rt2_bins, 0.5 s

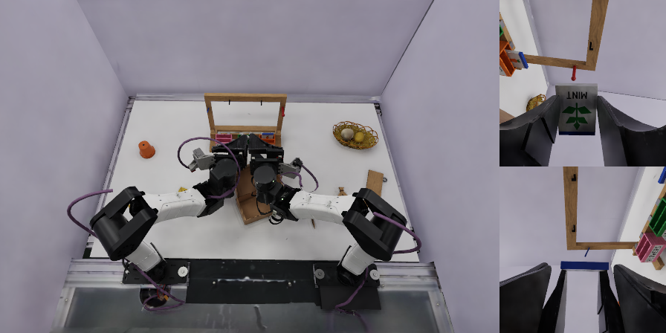R 355 -7 228, 100 -2 -9, -9 -5 -99, 68. L 368 33 223, 99 -7 -10, 11 5 99, 43. Camera -149 10 974, 50 0 -87, 1 -100 1

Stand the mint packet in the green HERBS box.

0 129 128 128 128 128 128 62 128 128 128 128 128 128 166
